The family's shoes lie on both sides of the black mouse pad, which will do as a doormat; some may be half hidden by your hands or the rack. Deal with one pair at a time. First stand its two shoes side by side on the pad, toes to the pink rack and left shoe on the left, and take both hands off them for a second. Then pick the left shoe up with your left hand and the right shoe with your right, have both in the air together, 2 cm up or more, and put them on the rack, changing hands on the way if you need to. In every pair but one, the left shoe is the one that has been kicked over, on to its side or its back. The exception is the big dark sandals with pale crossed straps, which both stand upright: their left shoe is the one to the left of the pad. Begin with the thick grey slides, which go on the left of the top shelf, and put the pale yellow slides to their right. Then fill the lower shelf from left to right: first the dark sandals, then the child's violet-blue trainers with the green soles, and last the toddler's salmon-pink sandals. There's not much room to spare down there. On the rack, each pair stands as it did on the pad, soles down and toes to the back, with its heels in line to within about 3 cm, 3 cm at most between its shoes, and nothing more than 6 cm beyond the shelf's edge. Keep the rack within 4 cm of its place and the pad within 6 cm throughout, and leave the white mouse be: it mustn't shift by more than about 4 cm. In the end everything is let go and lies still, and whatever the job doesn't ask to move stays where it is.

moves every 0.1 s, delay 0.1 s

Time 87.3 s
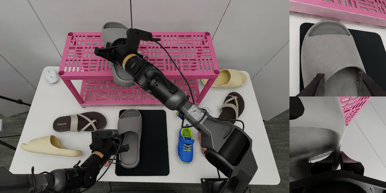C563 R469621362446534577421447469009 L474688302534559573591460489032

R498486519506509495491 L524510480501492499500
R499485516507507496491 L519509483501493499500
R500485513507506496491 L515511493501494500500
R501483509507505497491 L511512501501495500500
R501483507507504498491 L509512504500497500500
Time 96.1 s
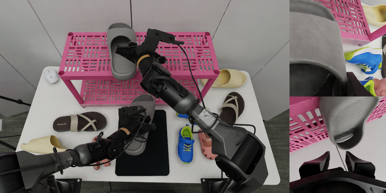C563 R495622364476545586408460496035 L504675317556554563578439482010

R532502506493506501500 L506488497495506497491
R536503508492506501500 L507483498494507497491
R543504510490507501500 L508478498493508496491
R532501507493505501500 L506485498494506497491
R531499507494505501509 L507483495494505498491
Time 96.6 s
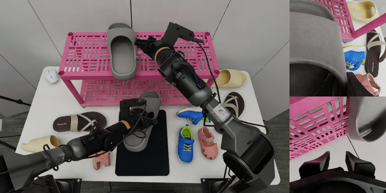C563 R508624367483553583410458508035 L506667318563554556573436479010

R534499508493506502509 L509479493493505498491
R541499511492507503500 L511472491493506498491
R531499508494505502500 L508480493494505498491
R531500508494505502506 L507481492494504499491
R534502509493506502506 L507479491493503499491
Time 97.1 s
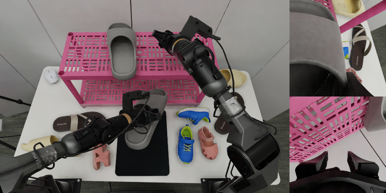C563 R522624371488560579412456521045 L510657316568554549570433477010

R540504511492507503500 L508473490493503499491
R529505509494505501500 L505480493495502500491
R527509510493504501505 L503480492496502500491
R531512512492505502505 L503478491495503500491
R538513514491506503500 L504473490495503500491
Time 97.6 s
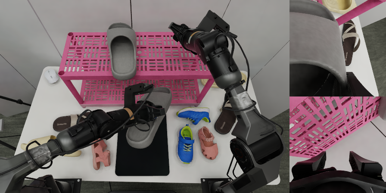C563 R535623374493566575417455532052 L513648315571556544568431478010

R528511511494504502500 L503480491496502500491
R527512510494504502506 L502479492496502499491
R530513512494504502506 L501477491496502499491
R537515514492506503500 L502471490496503499491
R528513511494504502500 L501479491496502499491
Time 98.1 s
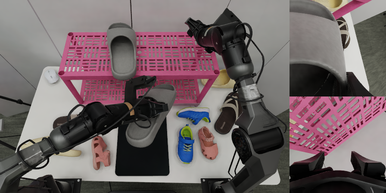C563 R551627379496572569423454544059 L514635312573556540567429477010

R526515510494504503506 L497476497498502499491
R528517512495504503506 L492472503499503498491
R534520514494505504500 L490464506500503497491
R526517511495504503500 L493472502500503497491
R525518511496504503506 L491474505500502498491
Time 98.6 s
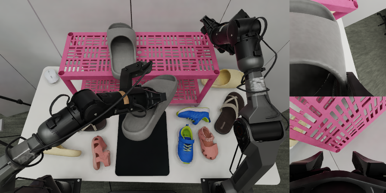C563 R563631382498576565429454552064 L512624315575553539564428474010

R526521512496504504506 L487475511501501499491
R531524514496505505500 L484471516502500499491
R525519512497504504500 L490481512
R523521514497504504507 L489486515500499501491
R522523516497505505507 L486490520500498503491
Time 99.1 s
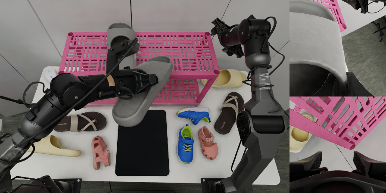C563 R574639386499580561436453561072 L505610321576548544563428470010

R526528517496506506500 L482487525500497503491
R520524512497505504500 L487492519500498503491
R517527512496506505508 L486495521500497504491
R515530514496507507508 L483497525500496505491
R517536517496508508500 L479497530500494506491
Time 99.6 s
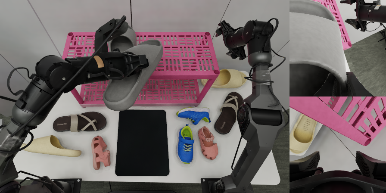C563 R583648391500582557443453568082 L498603331572548550566432470010

R513529513497506506500 L483500523499495505491
R509529514497507507509 L482502523499495505491
R505531516497508508509 L480503525499494506491
R505537518496509510500 L476503530499493506491
R504531513497507508500 L482505523498494505491
